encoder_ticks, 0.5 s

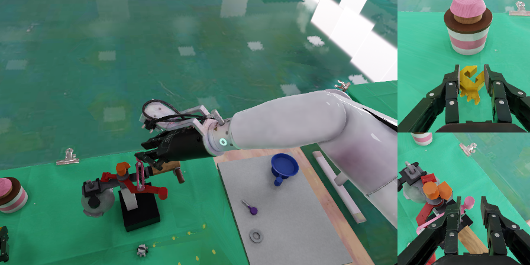R joints 89 -59 -59 65 86 52 -129, 597 -23 263, 45 60 -66, 83 -55 7, 28. L joints -26 70 8 -56 -25 5 92, 535 379 65, 87 10 -49, 11 -99 -1, 33. Camera 220 -48 763, 63 -19 -75, -20 -98 7
3056,1375,1371,2787,3023,2636,577,28,1754,2842,2135,1410,1760,2103,3093,33

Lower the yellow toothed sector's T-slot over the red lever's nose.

3056,1375,1371,2787,3023,2636,577,28,1753,2721,2285,1356,1715,2122,3003,21
